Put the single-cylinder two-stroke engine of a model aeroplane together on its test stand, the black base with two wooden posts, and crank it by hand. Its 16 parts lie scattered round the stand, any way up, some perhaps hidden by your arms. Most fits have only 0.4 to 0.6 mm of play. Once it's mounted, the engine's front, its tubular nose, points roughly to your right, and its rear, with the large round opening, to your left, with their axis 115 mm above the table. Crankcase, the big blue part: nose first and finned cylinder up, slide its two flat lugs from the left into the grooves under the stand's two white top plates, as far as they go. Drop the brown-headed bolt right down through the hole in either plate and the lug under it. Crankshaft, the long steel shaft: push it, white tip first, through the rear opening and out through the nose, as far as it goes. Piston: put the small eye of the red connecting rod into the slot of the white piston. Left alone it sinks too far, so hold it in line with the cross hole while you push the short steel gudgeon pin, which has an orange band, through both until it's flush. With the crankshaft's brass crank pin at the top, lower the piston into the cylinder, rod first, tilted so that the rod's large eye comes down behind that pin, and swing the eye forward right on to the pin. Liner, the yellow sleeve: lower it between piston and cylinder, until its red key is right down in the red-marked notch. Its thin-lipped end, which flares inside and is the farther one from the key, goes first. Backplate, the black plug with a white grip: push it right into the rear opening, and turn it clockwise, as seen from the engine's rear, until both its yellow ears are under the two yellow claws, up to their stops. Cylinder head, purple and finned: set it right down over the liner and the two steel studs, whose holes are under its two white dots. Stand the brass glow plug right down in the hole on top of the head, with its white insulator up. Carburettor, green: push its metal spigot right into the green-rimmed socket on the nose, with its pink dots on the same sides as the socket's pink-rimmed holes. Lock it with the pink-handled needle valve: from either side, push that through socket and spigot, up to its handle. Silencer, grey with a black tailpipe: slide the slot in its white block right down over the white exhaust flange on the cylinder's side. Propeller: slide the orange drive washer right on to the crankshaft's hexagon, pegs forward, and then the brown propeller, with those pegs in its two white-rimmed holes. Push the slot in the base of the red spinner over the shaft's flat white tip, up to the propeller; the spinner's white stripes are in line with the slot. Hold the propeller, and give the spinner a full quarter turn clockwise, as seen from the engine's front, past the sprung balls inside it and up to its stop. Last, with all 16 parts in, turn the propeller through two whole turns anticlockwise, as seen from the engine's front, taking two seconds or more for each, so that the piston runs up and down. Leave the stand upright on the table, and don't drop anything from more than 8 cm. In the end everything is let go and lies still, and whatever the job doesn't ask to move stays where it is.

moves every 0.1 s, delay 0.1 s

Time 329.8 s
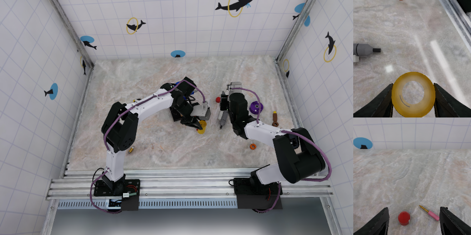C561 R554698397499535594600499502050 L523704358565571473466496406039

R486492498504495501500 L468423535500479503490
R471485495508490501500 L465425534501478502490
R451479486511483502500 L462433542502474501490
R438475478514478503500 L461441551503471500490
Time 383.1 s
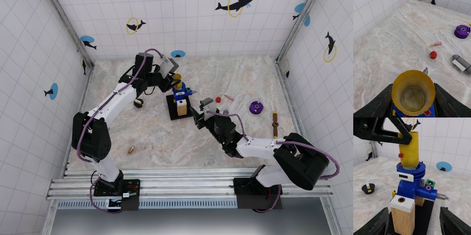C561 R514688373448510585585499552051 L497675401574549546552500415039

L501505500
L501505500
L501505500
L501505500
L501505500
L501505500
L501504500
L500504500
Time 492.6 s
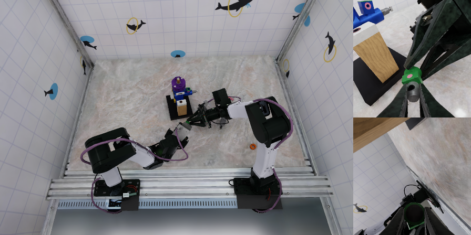C561 R505717366406530484534583457020 L504713361546527585582524448012

R500499500500500500494
R500499500500500500504
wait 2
L501499500500500500514
L501499500500500500511
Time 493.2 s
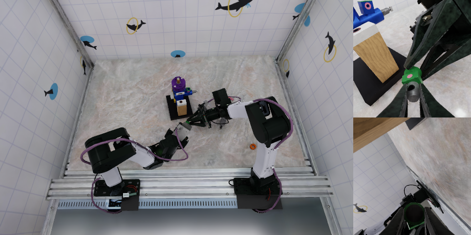C561 R505717366406530484534583457020 L504713361546527585582524448013

L500499500500500500507
L500499500
hold
hold
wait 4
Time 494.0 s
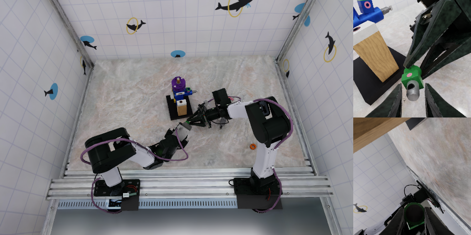C561 R505717366406530484535583457020 L504713361546528584582524448023

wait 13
L497498495
L494497490500499501500
L491497487
L490499491
L489501494499497501500
L489501495499497501500
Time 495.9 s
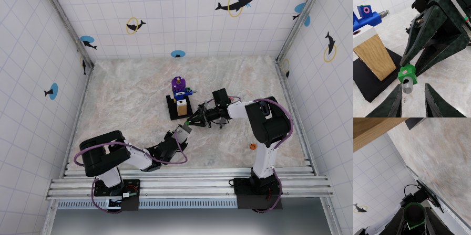C561 R505717366406530484535583456020 L504712357548527583581524446023

L488500494499497501500
L489499493
L489500494500497500500
L490501495500497501500
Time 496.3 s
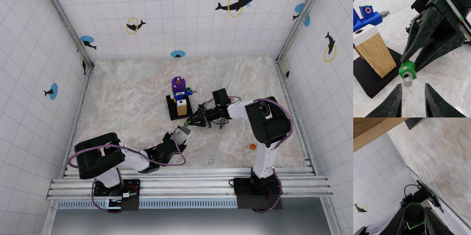C561 R505717366406530484535583456020 L503710354549527583580523445023

L490502498500497501500
L492501500500496500500
L492502501500496500500
L493503501500497501500
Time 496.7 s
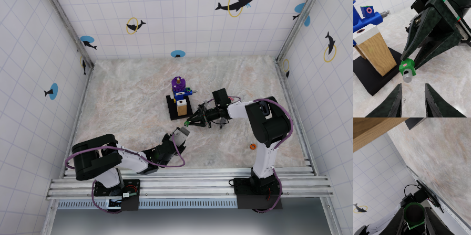C561 R505717366406530484535583456020 L502710353549527583580523445023

L493503502500497501500
L493503502500497501500
L494502502
L496502501
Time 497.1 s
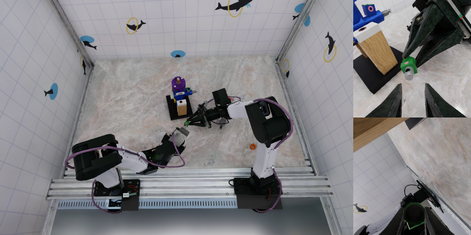C561 R505717366406530484535583456020 L501710353548527584581524446023

L497501501
hold
hold
hold
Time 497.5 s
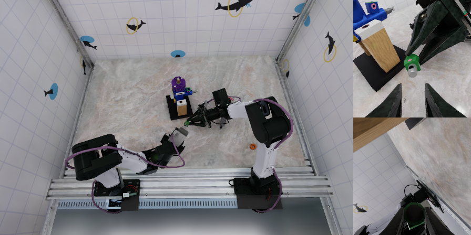C561 R505717366406530484535583456020 L500711353546528584582524447023

hold
R505496501511498501500
R510491502521495503500
R517482504534493504500
R523476507541493505500
R526472509547493505500 L500486504501497497500
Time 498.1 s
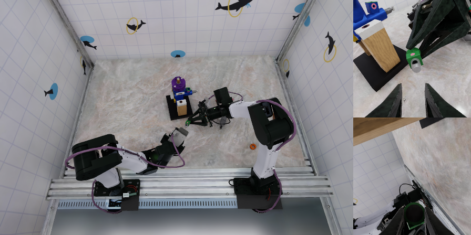C561 R507713367406531486533591476020 L500711353546528584582524447023

R526471509550492504500 L498473509502493495500
R522472512552492503500 L502462522505486488500
R519473517552492502500 L508455533507480482500
R513473526553492501500 L514460544507476480500
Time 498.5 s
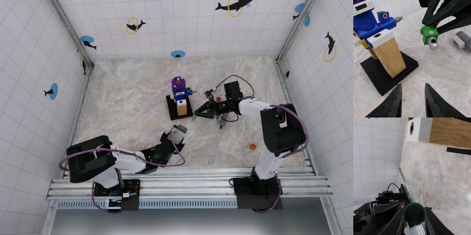C561 R514702371405530495528593525020 L500704356542523588586520454023

R508473534553492500500 L515468551507473479500
R501472544553493498500 L513476545507477481500
R497474552552494497500 L510480536506481483500
R495480556548495496500 L504485522505488488500
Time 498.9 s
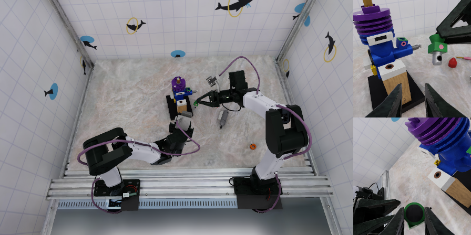C561 R515689382404527504521565573020 L505696369524512596597507475023

R494488558545497495500 L502489513504493492500
R494493551538498496500 L501494508502496495500
R495494546534500497500 L502496507502497496500
R495506534524500498500 L503498507501498497500
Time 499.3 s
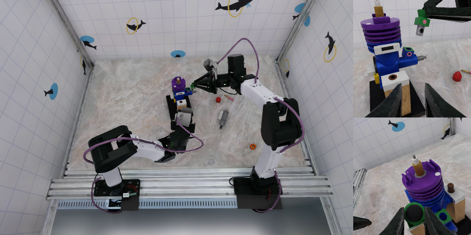C561 R512679397404525511518527595020 L505693371518508598598502482023

R494518525516501498500 L504498507501498498500
R494531515506501498500 L504499506
R495537511501501498500 L503498504
R496534507 L501499501
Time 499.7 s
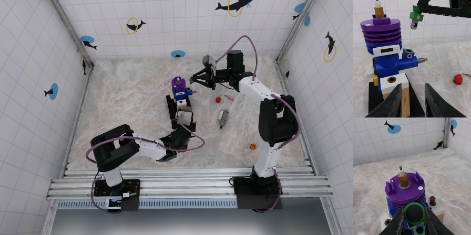C561 R511678402404523514517511598020 L505693373516507598599500484023

R497532505498501498500
R497528504498501498500
R497526505498501498500
R498526505497502498500
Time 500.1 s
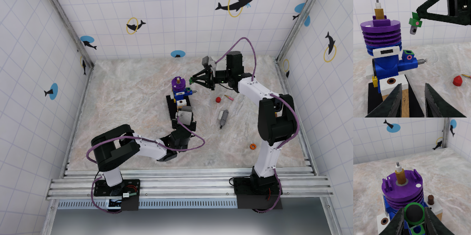C561 R511680403404523515517509598020 L505692373516506599599500484023

R498527504497502498500
R498524503497501498500
R499514503
R499504502
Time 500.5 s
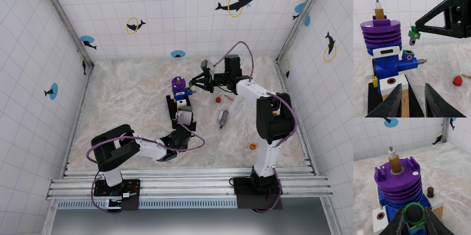C561 R510686403404525515518512598020 L505692373516506599599500484023

R500498501
R500497500
R500497500
R500497499
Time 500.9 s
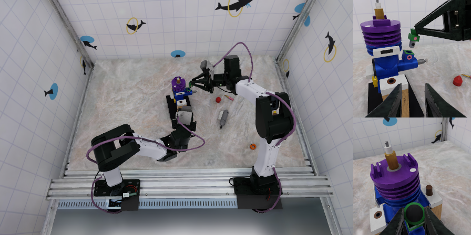C561 R510687404404525515519511598020 L505692373516506599599500484023

R500498499
R500498499
R500498499
R500498500
R500498500
R500498499
R500498500
R500498500
R500498500
R500498499
R500498500
R500498500
R499500500
R498501500501501500500
R497504499
R496507499
R498509499
R499509499
R501508500
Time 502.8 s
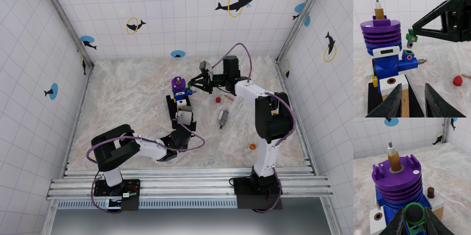C561 R509687403404525515518509598020 L505692373516506599599500484023

R501507500
R501507500
R501507500
R500505500
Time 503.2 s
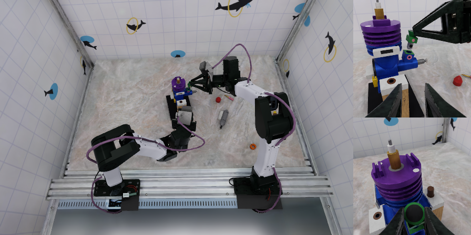C561 R509688403404525515518509598020 L505692373516506599599500484023

R500502501
hold
hold
hold
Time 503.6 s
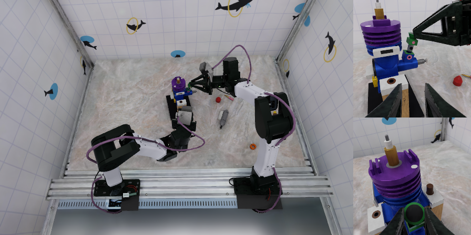C561 R509689403405525516519510598020 L505692373516506599599500484023

hold
R499501499
R499502500
R499503500
R499504500
R499505500
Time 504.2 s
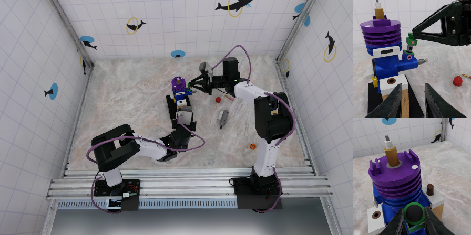C561 R509689403405525516519510598020 L505692373516506599599500484023

R499506500
R499505500
R500505501
R500504501
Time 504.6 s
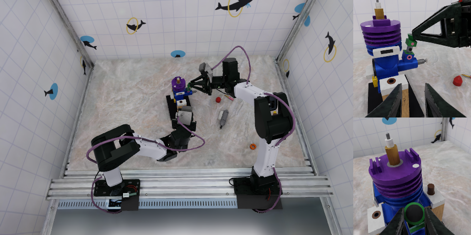C561 R509690403405525516519510598020 L505692373516506599599500484023

R500504501
R500504501
R500504501
R500504501
R500504501
R500504501
R500504501
R500503500
hold
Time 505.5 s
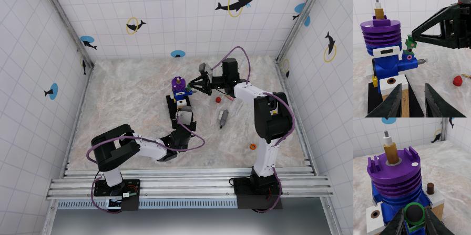C561 R509690403405525516519510598020 L505692373516506599599500484023

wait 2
R499503500
R499505500
R498506500
R498507499
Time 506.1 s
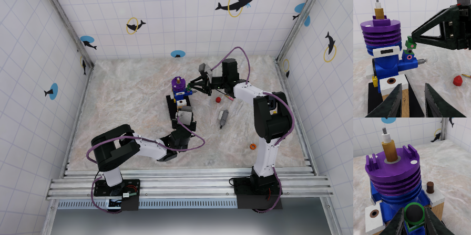C561 R509691403405525516519510598020 L505692373516506599599500484023

R499505500
R499505500
R499505500
R499505500
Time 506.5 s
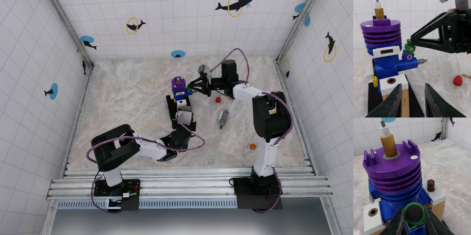C561 R508693403405525516519510598020 L505692373516506599599500484023

R499505500
R499505500
R499505500
R499506499
